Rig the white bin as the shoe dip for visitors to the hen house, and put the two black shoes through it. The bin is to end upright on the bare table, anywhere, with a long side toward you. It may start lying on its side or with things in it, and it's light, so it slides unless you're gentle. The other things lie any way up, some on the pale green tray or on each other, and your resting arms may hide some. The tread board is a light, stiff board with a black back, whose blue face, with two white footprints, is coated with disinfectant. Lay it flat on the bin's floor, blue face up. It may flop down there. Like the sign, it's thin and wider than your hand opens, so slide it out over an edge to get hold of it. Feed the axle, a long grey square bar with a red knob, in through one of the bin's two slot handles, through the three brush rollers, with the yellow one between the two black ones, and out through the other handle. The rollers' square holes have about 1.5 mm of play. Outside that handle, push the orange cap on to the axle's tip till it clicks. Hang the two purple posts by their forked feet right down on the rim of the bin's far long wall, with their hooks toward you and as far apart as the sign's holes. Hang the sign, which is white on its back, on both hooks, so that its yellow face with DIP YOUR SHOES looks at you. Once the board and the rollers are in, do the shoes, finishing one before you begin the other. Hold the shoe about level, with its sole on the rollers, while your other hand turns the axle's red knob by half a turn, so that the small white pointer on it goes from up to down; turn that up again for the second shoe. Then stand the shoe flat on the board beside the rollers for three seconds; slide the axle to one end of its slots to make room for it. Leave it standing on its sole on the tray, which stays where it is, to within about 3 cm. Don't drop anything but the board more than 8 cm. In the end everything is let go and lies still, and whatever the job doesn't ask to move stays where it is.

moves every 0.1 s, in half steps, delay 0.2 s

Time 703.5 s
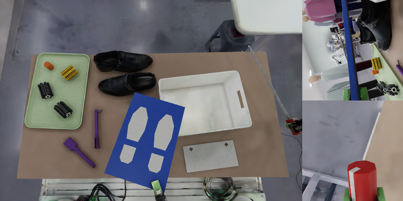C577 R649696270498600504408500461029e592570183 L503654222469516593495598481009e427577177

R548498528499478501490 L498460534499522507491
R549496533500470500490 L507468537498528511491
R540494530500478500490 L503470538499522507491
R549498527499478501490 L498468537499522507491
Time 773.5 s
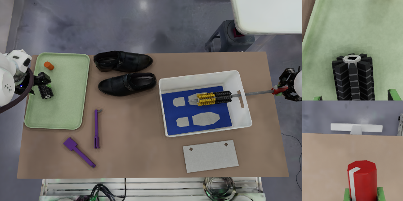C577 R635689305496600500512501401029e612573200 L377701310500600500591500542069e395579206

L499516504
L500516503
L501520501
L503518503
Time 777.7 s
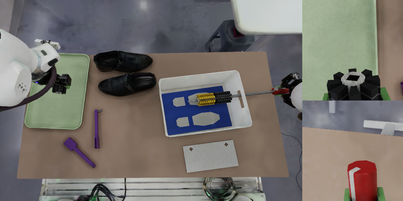C577 R635689305493596526512527404029e602570192 L413676307501600501600499492050e399574193

L547484494500520500490
L573472492500524500490
L569476491500524500490
L559484490500524500490
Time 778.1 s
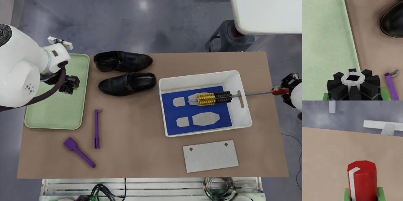C577 R635689305493596526512527404029e602570192 L421673305501600500598499481050e400574191

L568490490500524500490
L541492495500512500490
L539496496500512500490
L549500494500520500490
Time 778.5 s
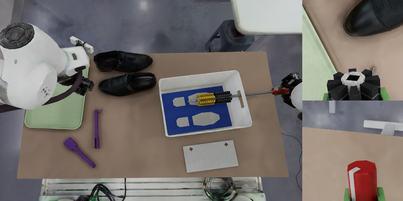C577 R635689305493596526512527404029e602570192 L436669303501600500593499464050e402574191

L578500491500524500490
L548500496501512501490
L535500498501512501490
L547498494501520501490
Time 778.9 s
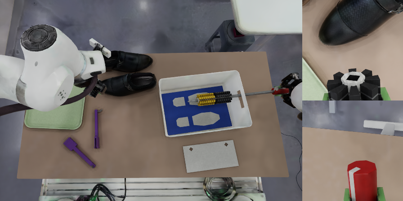C577 R635689305493596526512527404029e602570192 L448669302501600500587499451050e405574192

L575498491500524500490
L547500497500514500490
L537500499500514500490
L549498494501520501490
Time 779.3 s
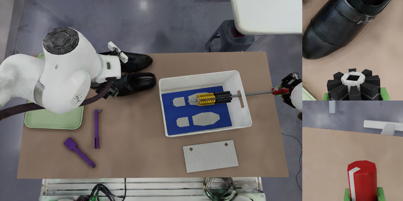C577 R635689305493596526512527404029e602570192 L459669300501600500580499440050e407575194

L577498488501524501490
L548500496500514503490
L535500500499512501490
L548498499500520500490
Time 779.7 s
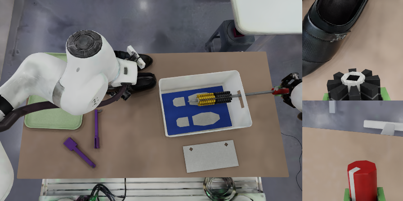C577 R635689305493596526512527404029e602570192 L470669298501600500571499430050e410576197

L576498489500524500490
L548500493501514501490
L537498499501514501490
L549498497501520501490
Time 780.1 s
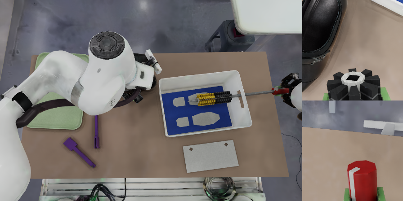C577 R635689305493596526512527404029e602570192 L482669297502600500560499420050e414578200

L576500492500522500490
L547502497500512503490
L537498502501514501490
L549494497501520501490
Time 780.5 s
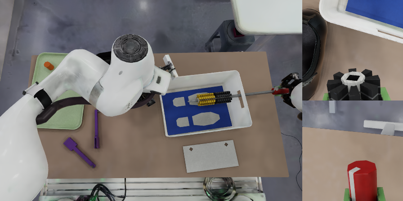C577 R635689305493596526512527404029e602570192 L493670296502600500550499413050e418580203

L576498489501524501490
L547502497501514501490
L538500500501514501490
L548496496500520500490
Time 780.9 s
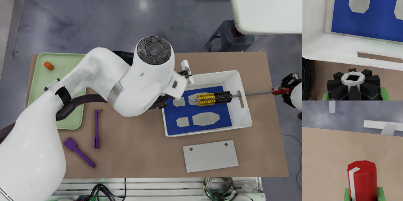C577 R635689305493596526512527404029e602570192 L504669294502600500537499407050e422583207

L576500489501524501490
L548504499501514501490
L537512502501512501490
L542518499501516501490
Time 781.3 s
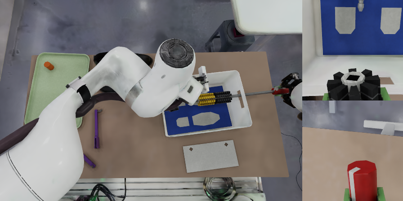C577 R635689305493596526512527404029e602570192 L517670293502600500523499403050e428588211

L547520494501514501490
L531534499501508501490
L513542504501506501490
L509532503
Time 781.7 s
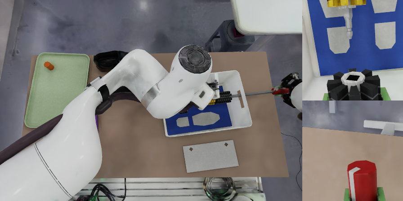C577 R635689305493596526512527404029e602570192 L524675292502600499514499401050e432592214

L508534500
L497528503
L496536502
L500528503
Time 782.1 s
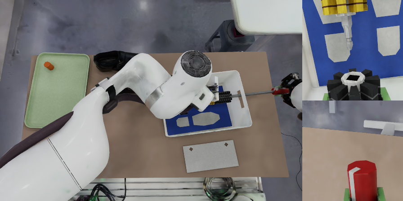C577 R635689305493596526512527404029e602570192 L525682292501600499511499401050e434594216

L500516503
L499514501
L499520501
L500518503
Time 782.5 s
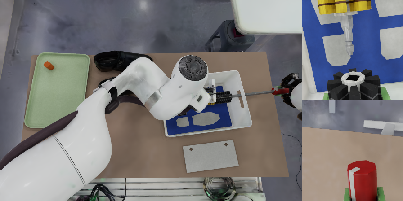C577 R635689305493596526512527404029e602570192 L526687292501600499511499401050e434595217

L500514503
L499512501
L499516501
L500510503
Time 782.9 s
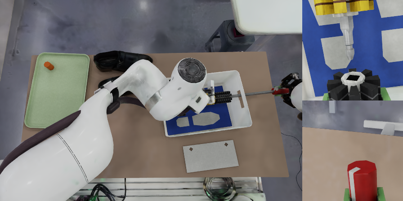C577 R635689305493596526512527404029e602570192 L526690292501600499511499401050e435596217

L500504503
hold
hold
hold
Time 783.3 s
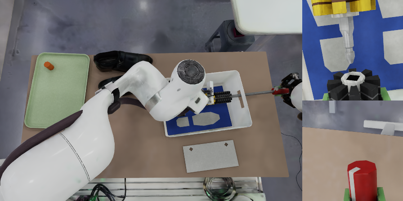C577 R635689305493596526512527404029e602570192 L526692292502600499512499401050e435596218

L504500501494498500490
L511500500487498499490
L517500500484500499490
L516500501487500499490
L516498498493500499490
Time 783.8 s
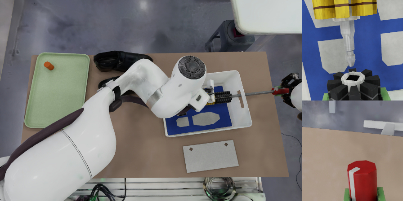C577 R635689305493596526512527404029e602570192 L527692292502600493512493401050e436599220

L514496500
L510500498
L511500500
L511500502
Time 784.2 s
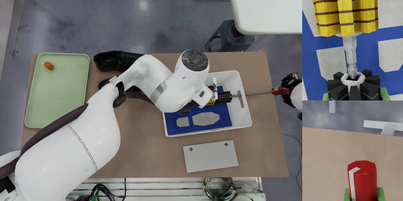C577 R635689305493596526512527404029e602570192 L530692292502600490512490401050e438602222

L510500501
hold
hold
hold
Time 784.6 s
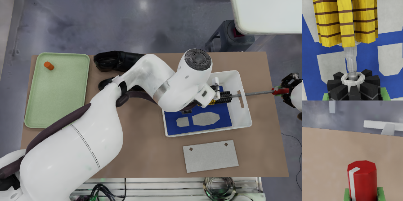C577 R635689305493596526512527404029e602570192 L531692292502599490512490401050e439603222

hold
R493500499 L501500499
R483498498 L504500498
R476498496 L507498498
R470498497 L508496500
R473498497 L504496501
R477496498 L504496501
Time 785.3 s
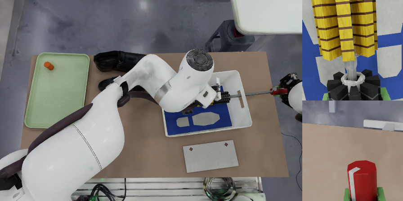C577 R632689305493596526512527404029e600570191 L533692291502599490512490401050e440604222

R462496497 L504494501
R445494495 L506494500
R432494494 L506494500
R433494492 L508494500
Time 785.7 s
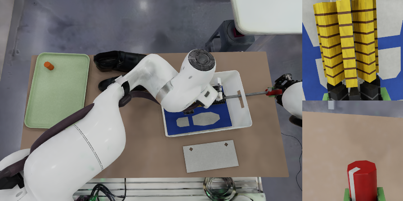C577 R625689304493596526512527404029e597570189 L533691291502599490512490401050e440605222

R445496495 L508494500
R452496496 L507494501
R456496497 L504494501
R459496497 L503496503
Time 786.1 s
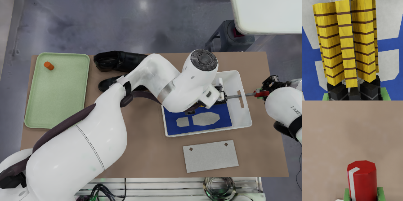C577 R613688302493596526512527404029e592570186 L535691291502599490512490401050e441605222

R474496498 L501496501
R480498498 L501496501
R479498499
R473498499
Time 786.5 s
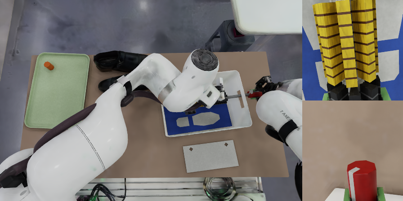C577 R608688301493596526512527404029e589570184 L535691291502599490512490401050e441605223

R479498499
R484500499 L500502500
R484502499 L500504500
R483504500 L500506500
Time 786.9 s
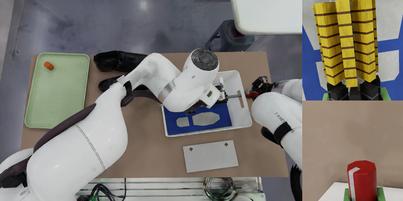C577 R604688301493596526512527404029e588570183 L535690291502599490512490401050e441605223

R484504499 L500506500
R492502500 L501504501
R496500502
R496500502
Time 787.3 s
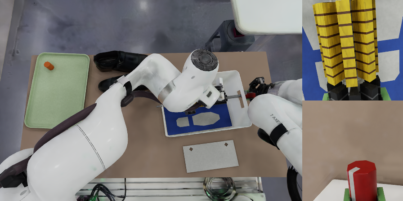C577 R602689301493596526512527404029e588570183 L535691291502599490512490401050e441605223

R496500502
R496500502
R496500502
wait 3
L500502500499500501520
L500502500499500501520
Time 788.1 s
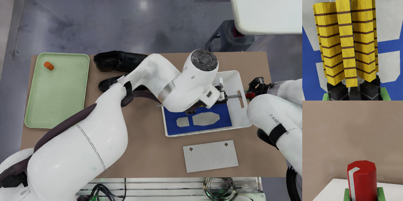C577 R601689301493596526512527404029e588570183 L535691291502599490512490401050e441606223

L499500499500500500520
L499500499500500500514
L499500499500500500505
hold
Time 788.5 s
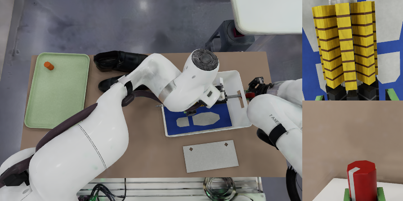C577 R601689301493596526511527404029e588570183 L535691291502599490512490401070e442606223

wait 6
L499470501
L497440503
L476410511
L459406517499500504500
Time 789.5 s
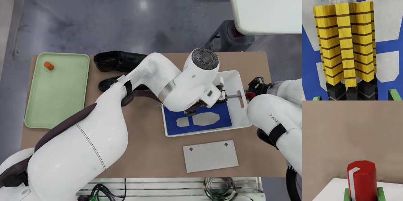C577 R601689301493596526512527404029e588570183 L535686292502599490513490401070e441605222

L441440522499498504500
L437474523500498506500
L434494520500500506500
L458494513
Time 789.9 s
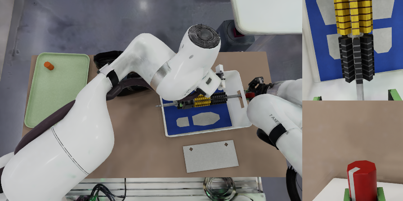C577 R601689301493596526512527404029e588570183 L524672296499599489514490402070e437601221

L456488511502500504500
L447494513500498506500
L426490523500498506500
L451492517
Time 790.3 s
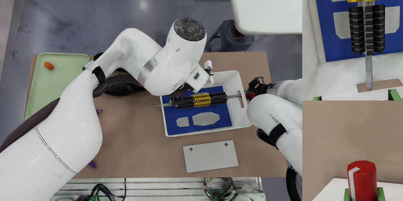C577 R601689301493596526512527404029e588570183 L514671299496599490515490402070e433598221

L456494511502500504500
L449496513502500507500
L426492523502498507500
L450494516
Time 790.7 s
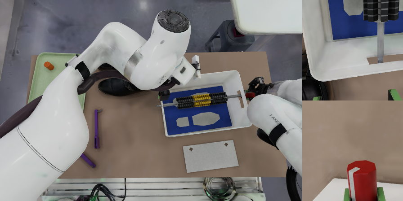C577 R601689301493596526512527404029e588570183 L503669303493599490516491402070e429595220

L455498510500500503500
L449500513500500506500
L424496525502500507500
L450496516
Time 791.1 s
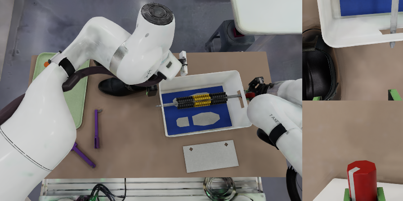C577 R601689301493596526512527404029e588570183 L492668307490599489518491402070e426592219

L456500511502500504500
L450502516500498506500
L426500526500498506500
L450498516
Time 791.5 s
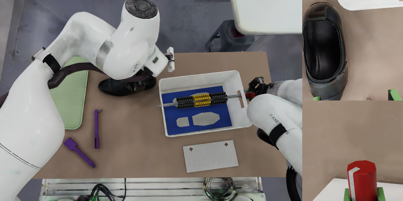C577 R601689301493596526512527404029e588570183 L483668310487599490518492402070e423591219

L456500511502500504500
L448500514502500507500
L426500523502498507500
L451500514
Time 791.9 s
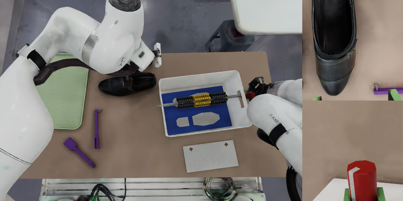C577 R601689301493596526512527404029e588570183 L470668314484598490520493402070e420590219

L456500511502500504500
L447502516500500506500
L424500525500500506500
L450498516
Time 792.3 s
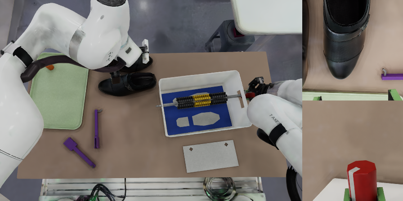C577 R601689301493596526512527404029e588570183 L459668318481598489521494402070e417589219

L458498513502500504500
L448500514502500507500
L426502523502498507500
L451500514
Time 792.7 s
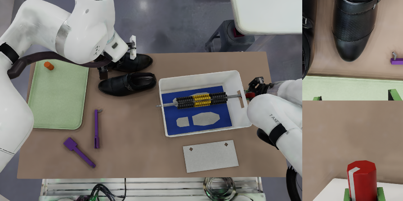C577 R601689301493596526512527404029e588570183 L449667321479597489521494402070e415589219

L458500513502500504500
L447500516502500507500
L426502523499500507500
L452502516
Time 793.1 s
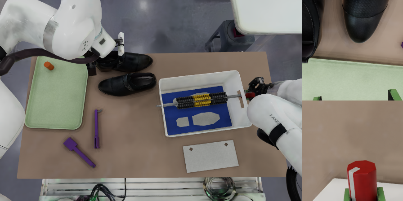C577 R601689301493596526512527404029e588570183 L436667325474596490523496403070e413589220

L458504515502500504500
L448506517502498507500
L426508523502498507500
L452508516
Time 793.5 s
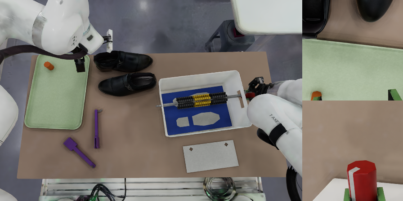C577 R601689301493596526512527404029e588570183 L427668328472595489523496403070e411590222

L459510517502500504500
L450512518500500506500
L427520525500498506500
L454514517
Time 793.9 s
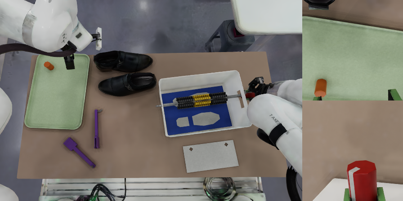C577 R601689301493596526512527404029e588570183 L414670332468594489525497403070e409591224

L461512515500500506500
L452516518502500507500
L430526525500498508500
L454518517
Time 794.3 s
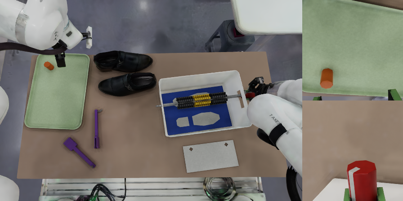C577 R601689301493596526512527404029e588570183 L406673335466593489526498403070e407593226

L461512515
L458514515502500504500
L443522517500500506500
L457520517
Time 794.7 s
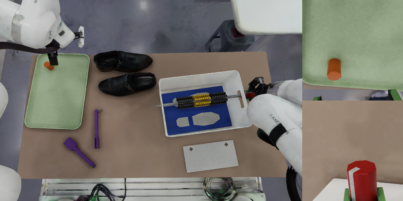C577 R601689301493596526512527404029e588570183 L395677339464592488527498404070e406595229

L479506511
L479502508502500504500
L478506506
L479510508
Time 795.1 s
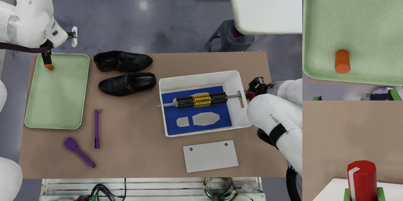C577 R601689301493596526512527404029e588570183 L387680341461592488527499404070e404598232

L482508508
L483504506
L486502506500500503500
L486504506
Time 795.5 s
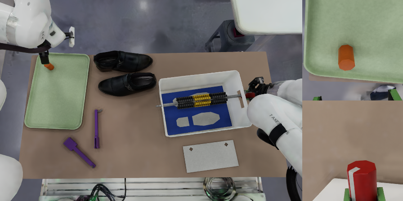C577 R601689301493596526512527404029e588570183 L384682342461591488527499404070e403599233

L483504506
L489502503
L494500503
hold
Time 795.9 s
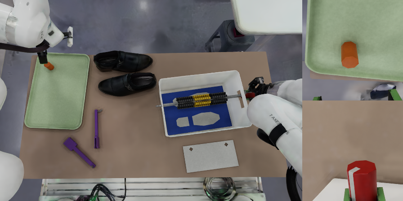C577 R601689301493596526512527404029e588570183 L381683343460591488528499404070e403599233

hold
hold
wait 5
L497526497501500501486
L493554496500498500486
